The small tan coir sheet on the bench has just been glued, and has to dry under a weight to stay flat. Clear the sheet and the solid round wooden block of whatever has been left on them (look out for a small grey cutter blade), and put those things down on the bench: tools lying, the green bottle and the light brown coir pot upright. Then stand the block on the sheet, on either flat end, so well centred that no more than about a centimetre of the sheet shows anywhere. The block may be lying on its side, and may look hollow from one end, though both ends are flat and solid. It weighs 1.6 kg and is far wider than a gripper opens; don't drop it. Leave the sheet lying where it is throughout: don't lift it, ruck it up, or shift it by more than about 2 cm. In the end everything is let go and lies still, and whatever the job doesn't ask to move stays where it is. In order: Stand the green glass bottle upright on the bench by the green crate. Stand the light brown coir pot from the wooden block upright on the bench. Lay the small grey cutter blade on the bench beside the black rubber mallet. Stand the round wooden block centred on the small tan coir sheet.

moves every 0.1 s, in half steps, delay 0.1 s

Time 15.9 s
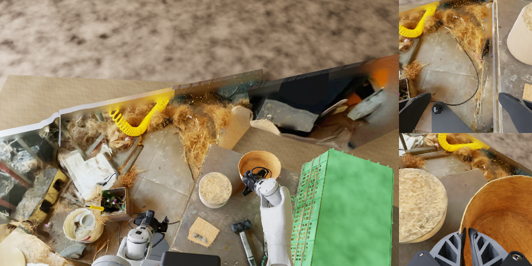C563 R560814347471580552571482568006e570752237 L455819303517581556597497475082e431741194

R525610510498522502495
R513602505496518502495
R508588501496512500495
R504562504
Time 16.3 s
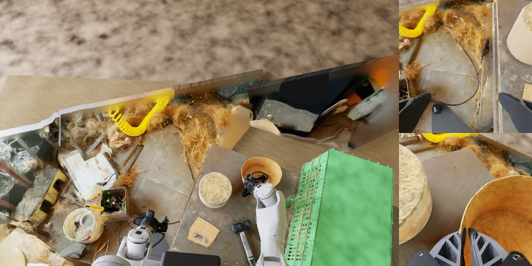C563 R564832349476581554578483560006e565753241 L455819303517581556597497475082e431741194

R500548498
R498530500
R498522498
R498510500
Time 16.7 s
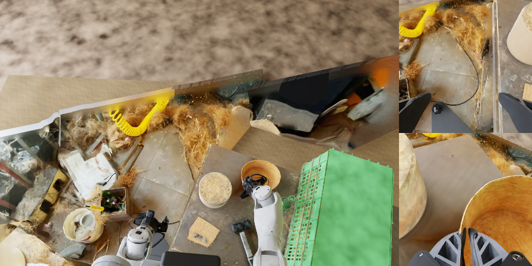C563 R565840349477581554579483559006e564752246 L455819303517581556597497475082e431741194

R496504500
R496500500500500502518
R496500500500500502518
R498502500500500500514
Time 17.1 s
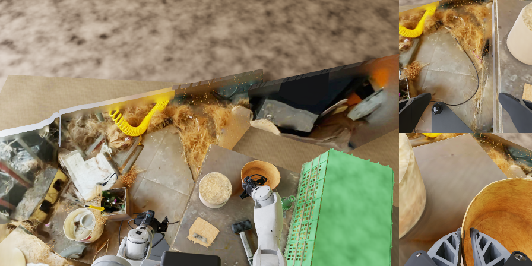C563 R565841349477581554579483558021e563752247 L455819303517581556597497475082e431741194

hold
hold
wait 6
R502484496500498500500
R501470492498496498500
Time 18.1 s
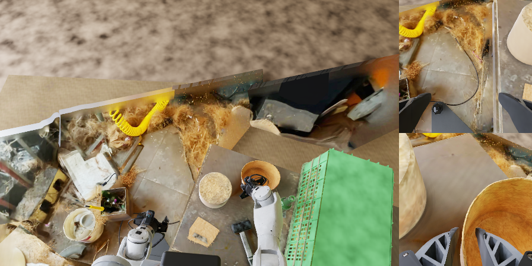C563 R564840349477581554579483559023e564752245 L455819303517581556597497475082e431741194

R500450478493492495500
R493436467489488495500
R469446449489486493500
R449466430489484493500
